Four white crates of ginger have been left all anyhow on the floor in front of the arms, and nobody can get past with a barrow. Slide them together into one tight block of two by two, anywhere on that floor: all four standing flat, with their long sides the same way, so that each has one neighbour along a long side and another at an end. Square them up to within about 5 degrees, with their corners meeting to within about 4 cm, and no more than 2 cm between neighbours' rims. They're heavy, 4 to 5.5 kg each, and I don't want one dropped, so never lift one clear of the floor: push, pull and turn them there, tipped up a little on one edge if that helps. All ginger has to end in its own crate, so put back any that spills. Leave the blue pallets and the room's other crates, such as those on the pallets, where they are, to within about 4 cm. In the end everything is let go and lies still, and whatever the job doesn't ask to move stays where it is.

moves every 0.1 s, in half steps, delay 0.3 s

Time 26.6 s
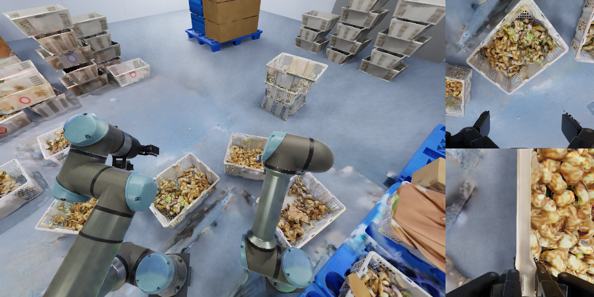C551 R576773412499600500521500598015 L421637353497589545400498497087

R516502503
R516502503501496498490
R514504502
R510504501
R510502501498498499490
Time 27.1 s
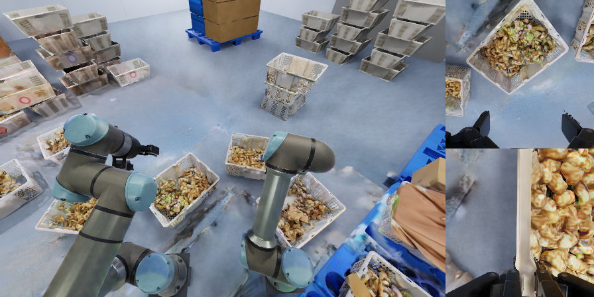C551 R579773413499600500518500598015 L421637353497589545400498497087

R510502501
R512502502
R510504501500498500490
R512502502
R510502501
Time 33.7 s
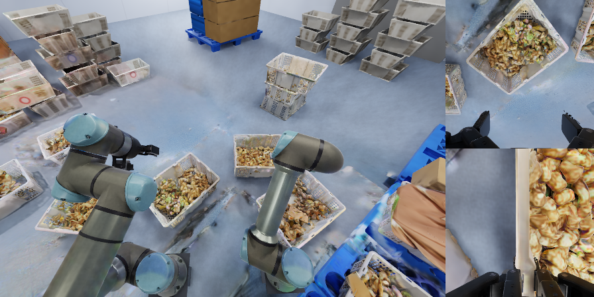C551 R600773421500600500501500600015 L421637353497589545400498497087

R511500506
R511500506500496500490
R511500506
R512498508
R512500508501498498490
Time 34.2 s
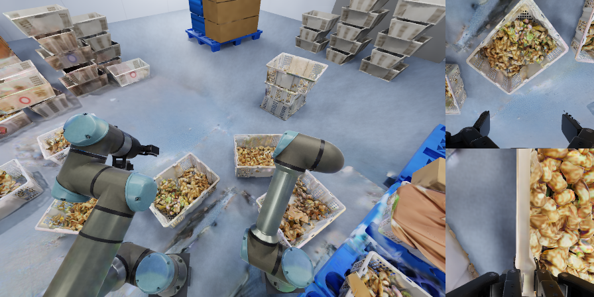C551 R602773422500600500498500600015 L421637353497589545400498497087

R512500508
R511500506502496501490
R511498506
R511500506
R510500508501498498490
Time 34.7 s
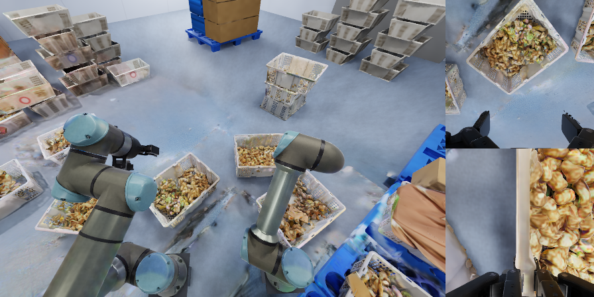C551 R604773423500600500496500600015 L421637353497589545400498497087

R512500508
R513498506500496500490
R513498506
R513500504500496500490
R514500502
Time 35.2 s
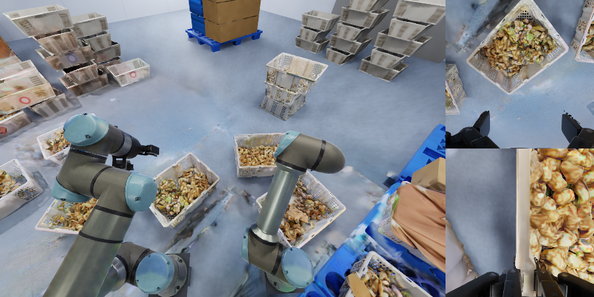C551 R606773424500600500494500600015 L421637353497589545400498497087

R516500503
R516500501500498500490
R517502499500496500490
R516504495
R515506494500496500490
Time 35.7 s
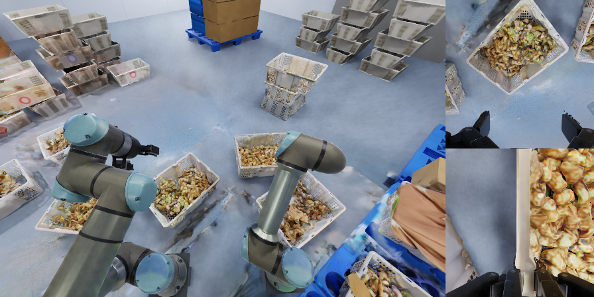C551 R609773425500600500492500600015 L421637353497589545400498497087

R510506495
R510506495
R510504495500498500490
R510506495
R508504494
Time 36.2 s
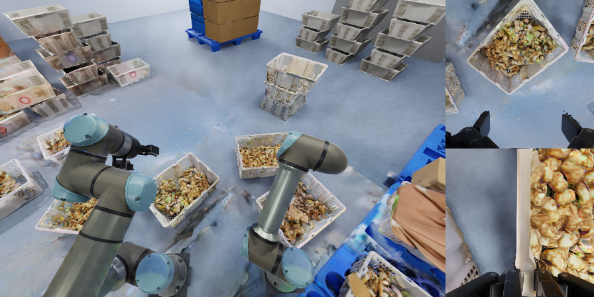C551 R611774424499600500489500599015 L421637353497589545400498497087

R506504496
R508504496498498499490
R508504496
R509504497
R509502497
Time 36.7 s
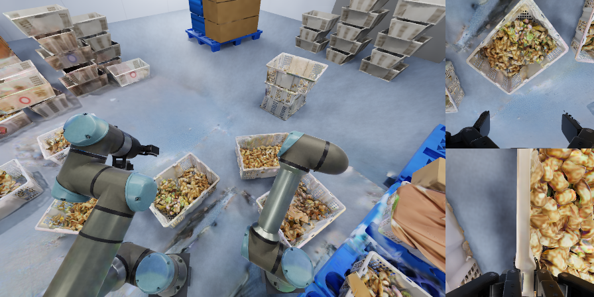C551 R613775423499600500488500599016 L421637353497589545400498497087

R508502496500498500490
R507502498
R505502497
R505502497
R507502498
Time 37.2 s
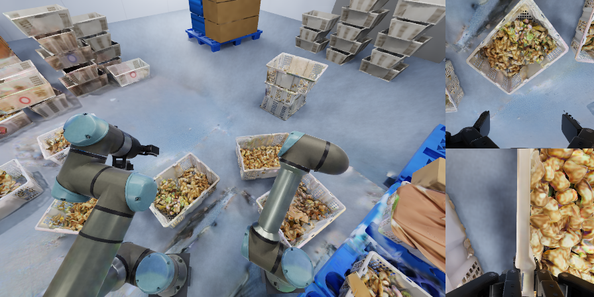C551 R614775423499600500486500599016 L421637353497589545400498497087

R508504496
R507504498501498498490
R507502498
R507500498
R505500497
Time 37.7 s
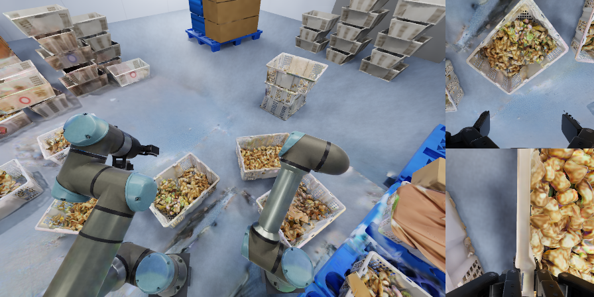C551 R615776423499600500486500599016 L421637353497589545400498497087

R505500497
R503500497
hold
hold
hold
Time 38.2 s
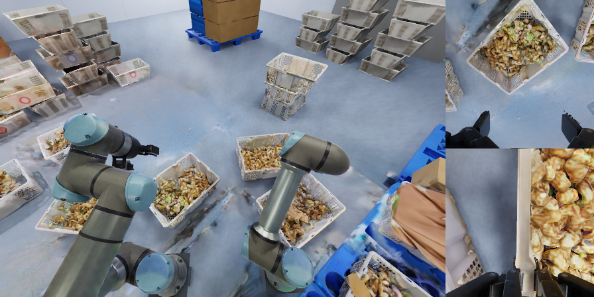C551 R616776422500600500485500599016 L421637353497589545400498497087

hold
R503502499
R501504498
R501508498
R499508497
R498506499500500500519
R498502499500500500519
R498496499499500502519
R496492499499500502510
R496472499
R498456499
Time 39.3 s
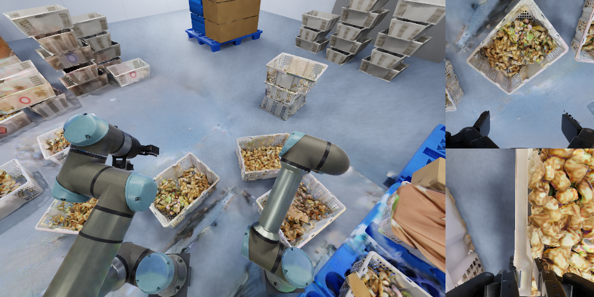C551 R616777422501600500485500599029 L421637353497589545400498497087

R497432497
R497418497
R497414497500500500506
R496418499500500500506
R497452497500500500506
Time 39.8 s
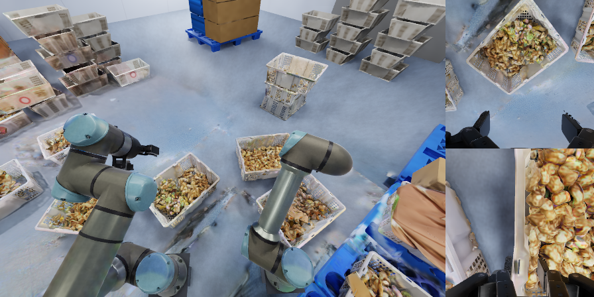C551 R616767422500600500485500599034 L421637353497589545400498497087

R496480499
R496502499
R494504498
R495504496
R495504496
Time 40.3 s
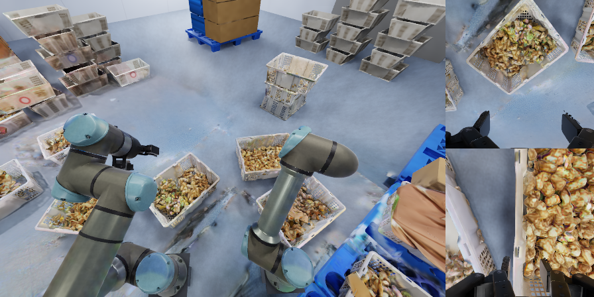C551 R616755422501600501485499599040 L421637353497589545400498497087

R496502499
hold
hold
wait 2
R497502495
R488506485497506501500
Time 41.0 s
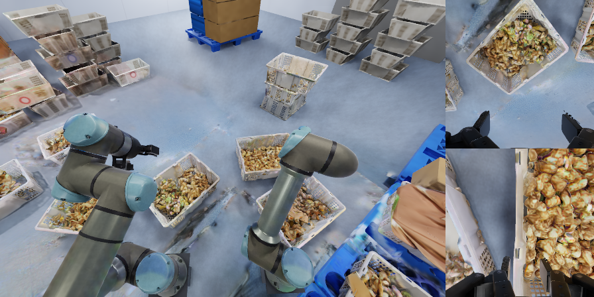C551 R616755422500600500485500599040 L421637353497589545400498497087

R475510468498514499500
R463510454496524499500
R451512438497530497500
R443514424495536496500
R433514410496540494500
R429514396494546494500
R424514386494548494500
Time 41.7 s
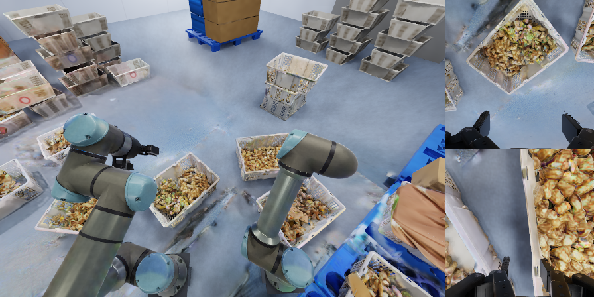C551 R608758412500600497501503600040 L421637353497589545400498497087

R422514378494552492500
R422512371495552490500
R424510366495552490500
R429508363495550490500
R431504364495550490500
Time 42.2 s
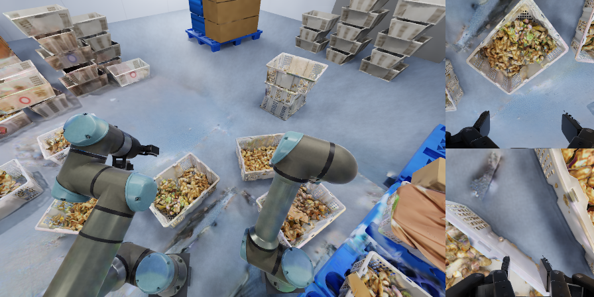C551 R591762387504600492538506592040 L421637353497589545400498497087

R438502368496548488500
R444500376497544489500
R452498385497538489500
R459496400499534489500
R468496418499528491500
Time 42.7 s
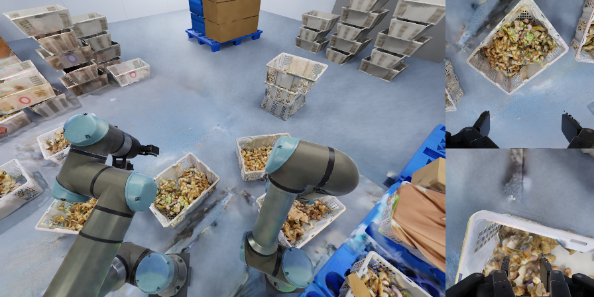C551 R575763356507599485571505570040 L421637353497589545400498497087

R478498440500520494500
R487498462499512496500
R495498484
hold
hold
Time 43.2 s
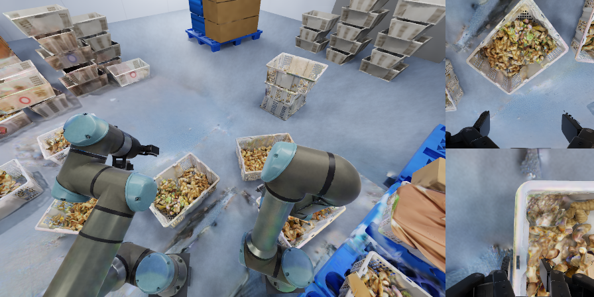C551 R566763335510598482586501551040 L421637353497589545400498497087

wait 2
R503510499
R503524497
R504534495
R504524495
R504518495
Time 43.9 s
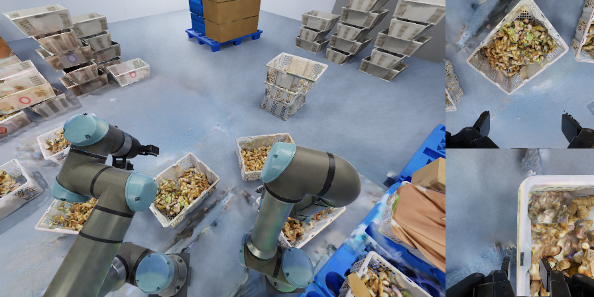C551 R567764335511598482586500551040 L421637353497589545400498497087

R503514497
R501516496
R501514496
R501512496
R503512497
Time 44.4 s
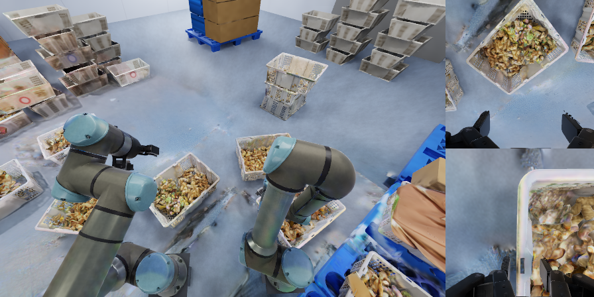C551 R567769334511598482586500551040 L421637353497589545400498497087

R503512497
R501512496
R501512496
R501512496
R501512496
